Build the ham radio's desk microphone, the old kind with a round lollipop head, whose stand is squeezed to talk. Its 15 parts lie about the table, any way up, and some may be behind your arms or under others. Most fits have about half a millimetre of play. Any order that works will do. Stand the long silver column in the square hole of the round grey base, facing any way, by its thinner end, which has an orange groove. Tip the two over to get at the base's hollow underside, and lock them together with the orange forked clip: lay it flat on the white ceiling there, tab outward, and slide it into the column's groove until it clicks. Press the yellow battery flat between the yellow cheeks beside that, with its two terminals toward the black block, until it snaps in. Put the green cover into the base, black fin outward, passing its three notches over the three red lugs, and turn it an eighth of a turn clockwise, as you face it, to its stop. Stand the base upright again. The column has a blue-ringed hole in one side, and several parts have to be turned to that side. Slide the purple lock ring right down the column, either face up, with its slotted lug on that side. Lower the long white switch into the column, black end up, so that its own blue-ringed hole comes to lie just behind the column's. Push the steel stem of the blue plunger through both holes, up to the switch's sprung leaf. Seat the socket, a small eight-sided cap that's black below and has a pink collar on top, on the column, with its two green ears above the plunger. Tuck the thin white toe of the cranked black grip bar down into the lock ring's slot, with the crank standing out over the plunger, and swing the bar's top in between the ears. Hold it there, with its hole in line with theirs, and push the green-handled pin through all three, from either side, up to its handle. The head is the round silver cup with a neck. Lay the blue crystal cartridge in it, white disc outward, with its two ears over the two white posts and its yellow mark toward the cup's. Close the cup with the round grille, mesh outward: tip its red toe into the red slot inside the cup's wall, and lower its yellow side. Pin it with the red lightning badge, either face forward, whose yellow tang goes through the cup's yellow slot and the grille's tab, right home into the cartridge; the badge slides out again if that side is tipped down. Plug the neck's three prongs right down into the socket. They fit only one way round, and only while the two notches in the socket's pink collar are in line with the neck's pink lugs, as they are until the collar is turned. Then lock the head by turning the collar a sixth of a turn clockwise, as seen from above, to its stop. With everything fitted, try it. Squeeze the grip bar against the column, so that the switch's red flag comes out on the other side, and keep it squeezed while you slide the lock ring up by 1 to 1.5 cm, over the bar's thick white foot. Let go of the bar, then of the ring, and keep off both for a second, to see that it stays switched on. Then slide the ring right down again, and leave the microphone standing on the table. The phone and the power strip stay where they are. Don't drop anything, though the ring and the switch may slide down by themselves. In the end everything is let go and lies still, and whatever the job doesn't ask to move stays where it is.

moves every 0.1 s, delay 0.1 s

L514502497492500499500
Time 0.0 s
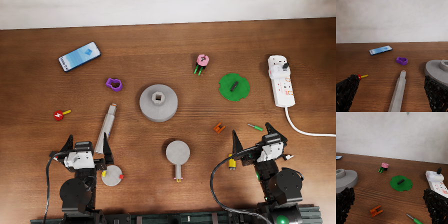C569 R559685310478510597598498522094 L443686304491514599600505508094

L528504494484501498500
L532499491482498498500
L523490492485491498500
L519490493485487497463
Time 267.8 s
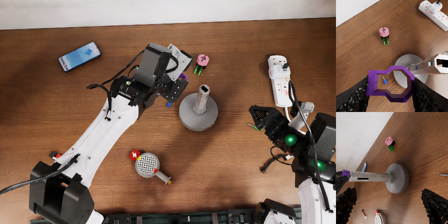C569 R564683319455551573562577485088 L509676343545574550576498435056

R483499501511484497500 L530470494504502498490
R482499502512482496500 L532482494503503498490
R481499502514481495500 L534491492503503498490
R483498500511484496500 L525494495502502499490
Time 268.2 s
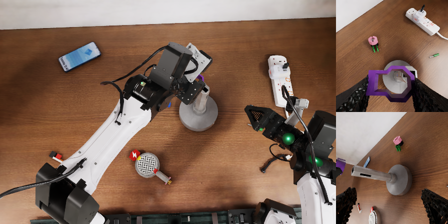C569 R562682321447545572567574503088 L521670339548573548572499430056

R482497500512483496500 L514496499503500498490
R482494503515481495500 L504497505504498497490
R481493505517478494500 L500495505504498497490
R480492504518477493500 L497500500
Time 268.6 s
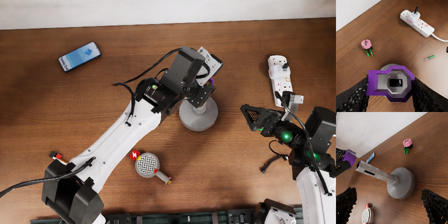C569 R558682323438538569569568525088 L526672338550572548570499429056

R479489505520477493500 L497498500
R480484507522477492500 L498495501
R480484507522477492500 L498495500
R481485507523477492500 L498495500
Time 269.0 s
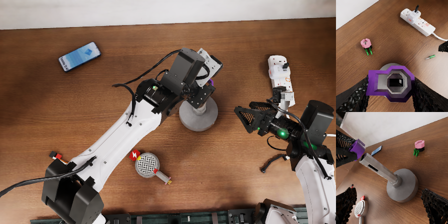C569 R554682325429533562567559545088 L526672338550572548570499429056

R481486506523477493500 L498495500
R481486506523477493500 L498494500
R481486506523476493500 L498493500
R481486505523476493500 L498493499
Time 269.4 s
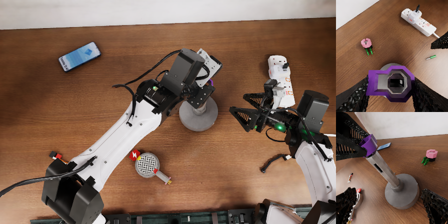C569 R550682328420529552559545567088 L526673338550572549571499429056

R482487505525477493500 L499493499
R482486506526477494500 L499493500
R486487504521483496500 L499496500
R487488504520484496500
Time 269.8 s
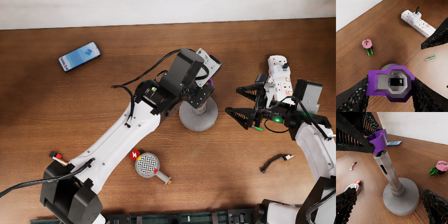C569 R546681330412528539546529584088 L526672338550571549571499430056

R488488503517485497500
R487489505518484497500
R488489505519485497500
R487489505520485497500
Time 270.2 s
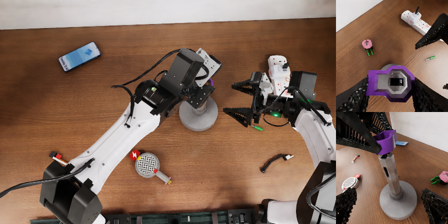C569 R543680331409528530536518592088 L526671338550571550571499430056

R487489505519485498500
R490490505516488499500
R493491504513492500500
R494491502509495502500
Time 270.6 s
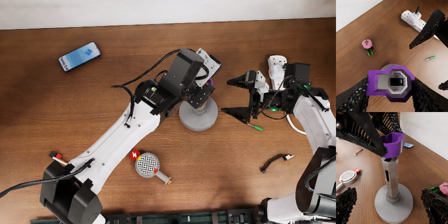C569 R541680332407529523526505597088 L526671338550571550571499430056

R494491501505496503500
R494491500503497503500
R495492501502497503500
R496493500501498503500
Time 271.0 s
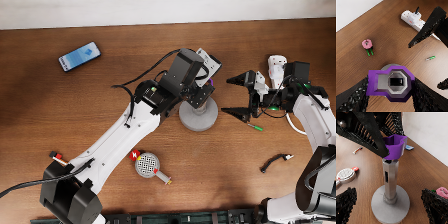C569 R541679333407528522523500597088 L526671338550571550571499430056

R498495500
R498498500
hold
hold
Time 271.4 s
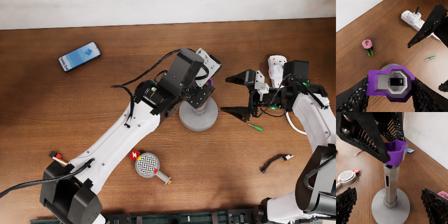C569 R540678333406525521522499598088 L526671338550571550571499430056

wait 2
L501502500
L501505499
L500508499
L499511498
L500509498
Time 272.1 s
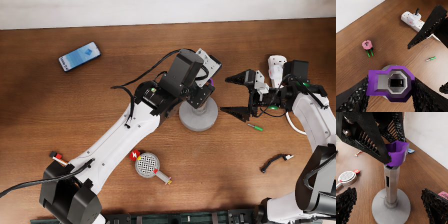C569 R540678333406525521522500598088 L526672338551570550571499430056

L500506499
L500504499
L500504499
L500504499
L500504499
L500503499
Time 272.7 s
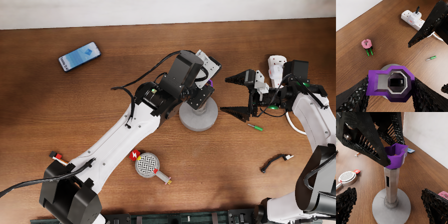C569 R540678333406525521522500598088 L526673338551570550571499430056

L500502499
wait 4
L501501499
L501502498
L501503499
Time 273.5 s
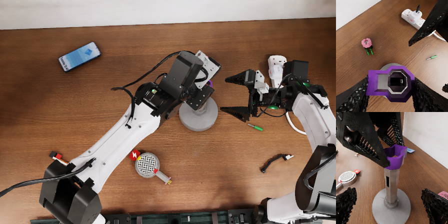C569 R540678333406525521522500598088 L526674338550571550571499430056

L501503499
L502502500
L501503499
L502503500499500500490
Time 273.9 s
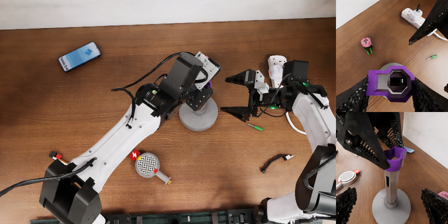C569 R540678333406525521522500598088 L526675338550571550571499430056

L501504499
L501504500498500501490
L502506500
L502507500
L502508501
L502508501
L502508500
L502508500
L502508500
L502507500
L502507501
L501507501
L501506501
L501504501
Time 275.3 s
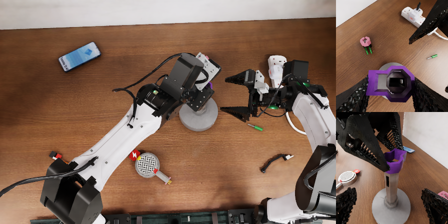C569 R540678333406525521522500598088 L526676338550571549571499430056

hold
hold
hold
hold
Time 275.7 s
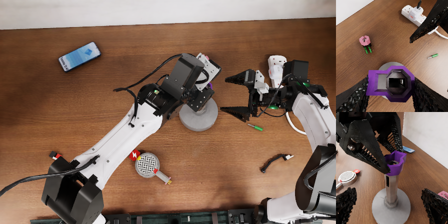C569 R540678333406525521522500598088 L526677338549572549571499430056

hold
L500500500
L500502500
L500503500502499499490
L500505499
L498509497
L499507498
L498507498501499499490
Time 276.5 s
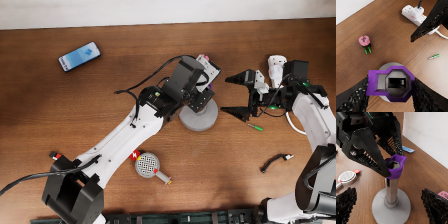C569 R540678333406525521522500598088 L527679338550571550571499430056

L498507498
L498507498
L499505498
L499503498
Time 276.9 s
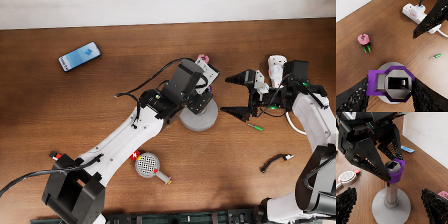C569 R540678333406525521522500598088 L527682338550571550572499430056

L499501498
L499500498
L498500498
L498499499
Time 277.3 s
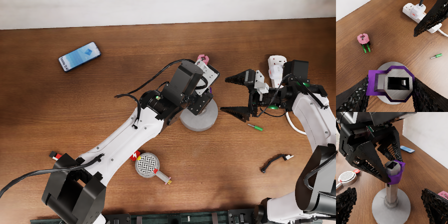C569 R540678333406525521522500598088 L526683338550571550572499431056

L499497499
L500495500
L499495500
L499496500
L500496500
L500496500
L500496500
L500496500
L500501500500500500514
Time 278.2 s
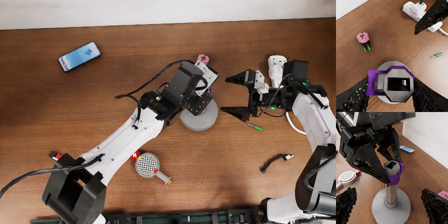C569 R540678333406525521522500598088 L526684338550571550572499431056

L501506500499500501514
L497496496500500500510
L492486492501500500500
L487479486
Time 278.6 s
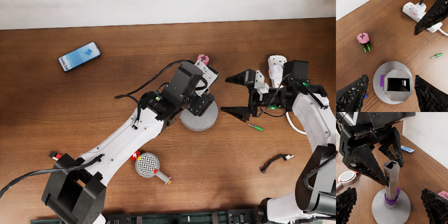C569 R540678333406525521522500598088 L526683337550571550572499431068

L483476483500500500500
L487487488
L493498495
L496508499498500502500
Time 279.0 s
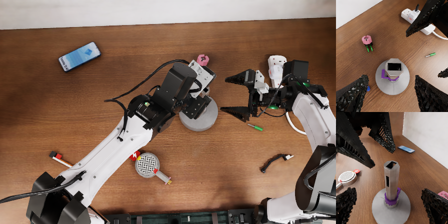C569 R540678333406525521522500598088 L523674333551568552572499431068

L496511500497500503500
L496510500497500503500
L496509500498500502500
L498506502
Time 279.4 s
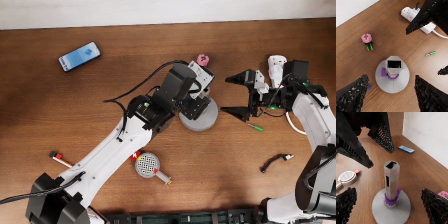C569 R540678333406525521522500598088 L522675332550569551572499431068

L499506501
L500505501
L500504501
L500504501
L500504501
L500504501
L500504501
L500504501
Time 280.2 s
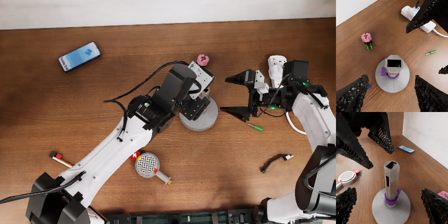C569 R540678333406525521522500598088 L522676332550570551572499430068

hold
hold
hold
hold
